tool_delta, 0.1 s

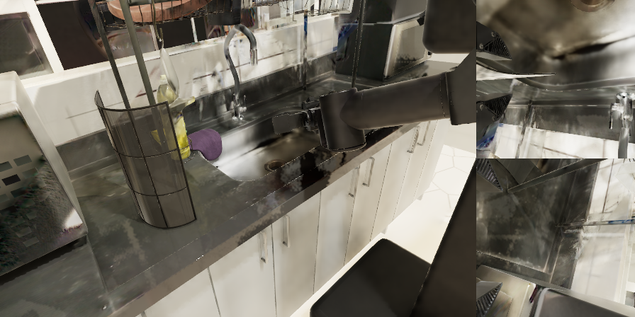R 669 184 1174, -68 60 42, 51 -1 86, 103. L 191 379 842, 3 41 91, -14 -90 41, 44. Camera 462, -5 53 85, 99 10 0

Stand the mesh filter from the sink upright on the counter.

L495498507500502496501
